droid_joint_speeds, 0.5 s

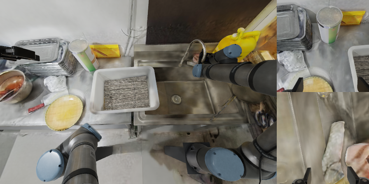R joints -92 -119 -113 -14 92 -83, 647 -506 37, 42 2 -91, 90 -16 41, 62. L joints -45 -54 -110 -85 70 42, 381 421 427, 49 0 -87, -2 -100 -1, 88. Camera 80 -8 757, 42 0 -91, -1 -100 -1

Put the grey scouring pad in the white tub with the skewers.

[0.00, -0.01, -0.01, 0.02, 0.00, -0.01, 0.29, 0.00, 0.00, 0.00, 0.00, 0.00, 0.00, 0.00]
